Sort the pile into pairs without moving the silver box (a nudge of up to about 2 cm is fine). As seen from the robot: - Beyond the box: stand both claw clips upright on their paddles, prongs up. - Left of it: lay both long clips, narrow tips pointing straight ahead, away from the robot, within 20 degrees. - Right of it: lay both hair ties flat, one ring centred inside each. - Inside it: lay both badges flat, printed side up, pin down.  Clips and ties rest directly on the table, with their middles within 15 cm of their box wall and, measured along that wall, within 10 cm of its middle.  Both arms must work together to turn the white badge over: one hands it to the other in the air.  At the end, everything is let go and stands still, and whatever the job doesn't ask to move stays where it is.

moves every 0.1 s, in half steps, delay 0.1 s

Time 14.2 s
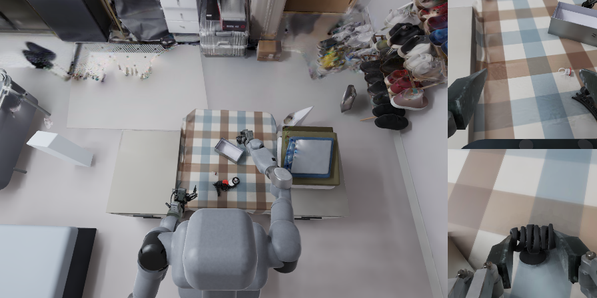C570 R538869406475581554595508531047e576753295 L458822312517556581598500480088e426750167

R498504496500500500505
R498502498
R498502498
R500504496
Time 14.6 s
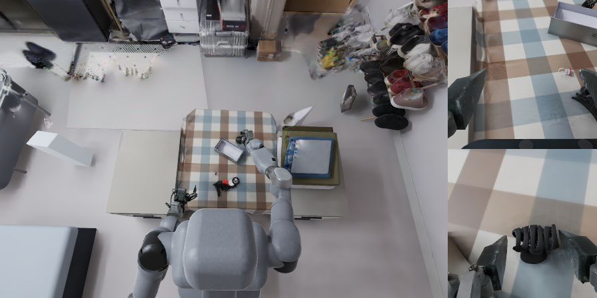C570 R538869406475581554595508531055e576753295 L458822312517556581598500480088e426750167

R500504496
R500504496
R500504496
R500504496
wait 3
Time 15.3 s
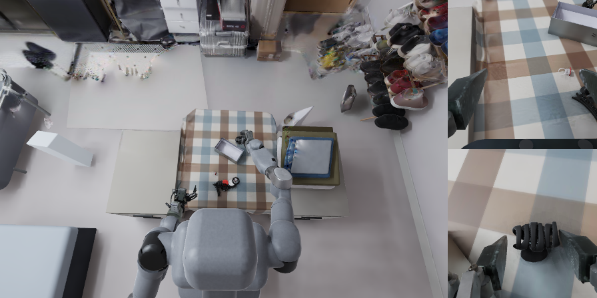C570 R538869405475581553595508531055e578752294 L458822312517556581598500480088e426750167

hold
R507474486
R514448471
R499436442498500500507
R474438417498498500507
R451462412498496502505
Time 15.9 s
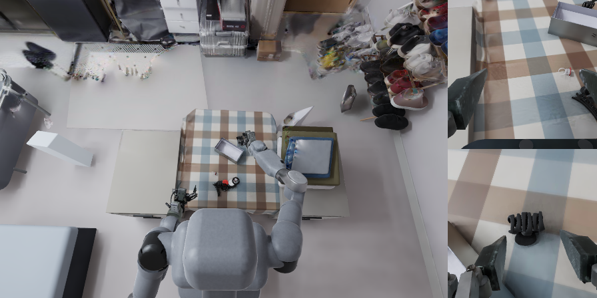C570 R541860398479582554596506529058e593750290 L458822312517556581598500480088e426750167

R454484420
R460496424496498500500
R471498447
R471496449
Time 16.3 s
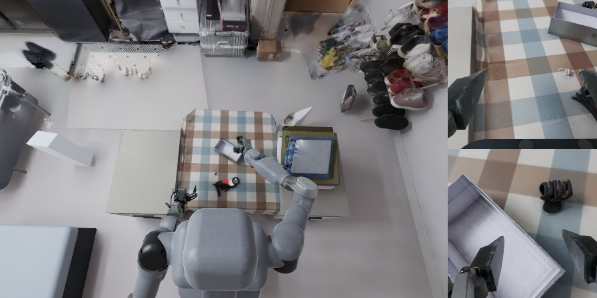C570 R534857383478582552595506530061e603750283 L458822312517556581598500480088e426750167

R473494441500500498500
R464498426
R469498446
R473500445496498500500
